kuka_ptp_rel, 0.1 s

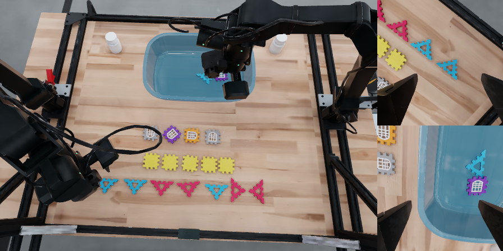R joints -8 111 96 -74 0 -16, 56 -96 137, 1 6 -100, 99 13 2, 79. L joints -45 90 73 -59 3 5, -247 247 148, -19 -16 -97, -61 79 -1, 79. Camera -308 5 778, 32 1 -95, 4 -100 1

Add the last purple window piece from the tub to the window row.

R: PTP_REL {A1 -3.66, A2 3.34, A3 -1.33, A4 3.64, A5 -0.38, A6 -3.98}
L: GRIP(79.8)
